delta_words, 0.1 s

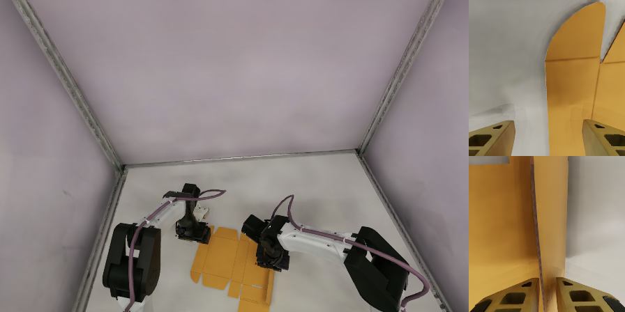R 97 852 284, 2 100 -2, 97 -3 -25, 10. L -159 856 379, 13 99 -5, 96 -14 -25, 45. Camera 884, -2 73 68, 100 3 0

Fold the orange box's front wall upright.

R left 1 up 1 away 2 tipaway 1 open 20 L up 2 away 1 tipaway 1 close 1
